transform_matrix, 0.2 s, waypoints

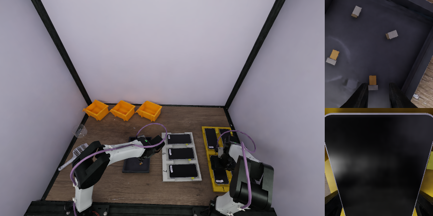R 231 -390 21, 1 0 -100, -2 -100 0, 76. L 310 63 38, 42 20 -88, 47 -88 3, 22. Camera -83 -48 859, 69 0 -73, 2 -100 1
right matrix: 1.000 -0.021 0.009 0.231 -0.021 -1.000 -0.003 -0.390 0.009 0.003 -1.000 0.021; gripper: 0.076
left matrix: 0.772 0.473 0.424 0.310 0.429 -0.881 0.202 0.063 0.469 0.026 -0.883 0.038; gripper: 0.022

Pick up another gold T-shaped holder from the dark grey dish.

right matrix: 1.000 -0.021 -0.007 0.231 -0.021 -1.000 0.002 -0.388 -0.007 -0.002 -1.000 0.018; gripper: 0.035
left matrix: 0.772 0.474 0.424 0.310 0.429 -0.880 0.202 0.063 0.469 0.026 -0.883 0.038
